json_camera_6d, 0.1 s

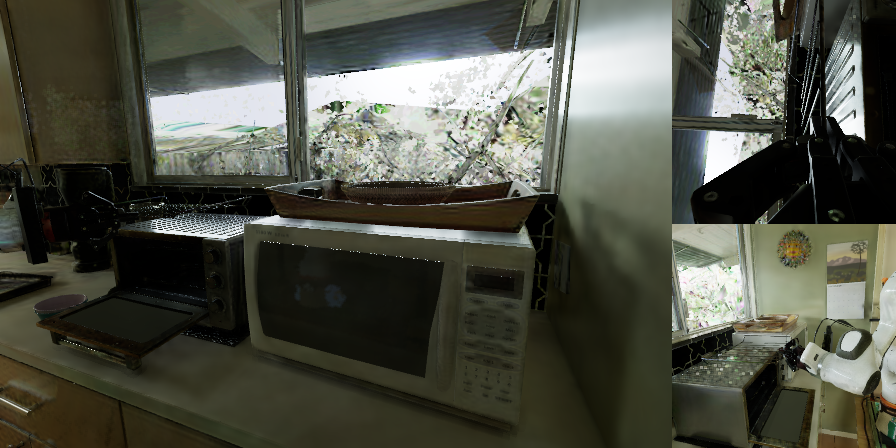R -468 -18 750, 84 -15 53, 5 98 19, 6. Camera 428, -2 -98 -19
{"arm": {"position": [-0.468, -0.018, 0.750], "rotation": [0.544, 0.128, -0.829, 0.054, 0.981, 0.187], "gripper": 0.006}}

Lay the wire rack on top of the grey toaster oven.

{"arm": {"position": [-0.456, -0.010, 0.781], "rotation": [0.544, 0.163, -0.823, 0.023, 0.978, 0.208], "gripper": 0.000}}
